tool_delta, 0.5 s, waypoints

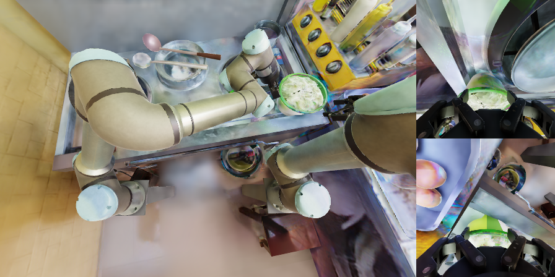R 567 607 345, -39 82 42, -73 0 -68, 88. L 320 583 440, 58 81 5, -8 0 100, 88. Camera 740, -1 95 31, 100 1 0

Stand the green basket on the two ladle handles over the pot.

R500500500 L501494528500500499499
